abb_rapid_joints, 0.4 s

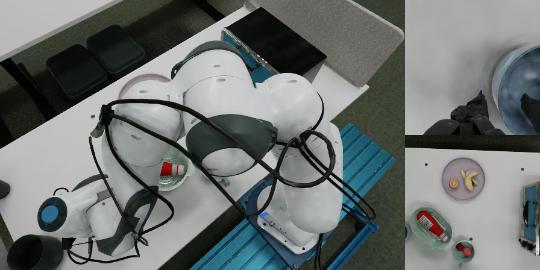R joints 37 29 20 -123 -28 146 19, 309 452 55, 9 -8 -99, 86 -50 12, 37. Camera 7 318 1008, 35 -29 -89, -64 -77 0
MoveAbsJ [36.7,29.0,20.0,-123.3,-28.1,145.8,19.4], vmax, fine, tool0;
g_MoveTo 37.3;

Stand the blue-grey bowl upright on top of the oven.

MoveAbsJ [37.2,30.3,19.3,-123.2,-28.9,148.0,20.2], vmax, fine, tool0;
g_MoveTo 37.5;
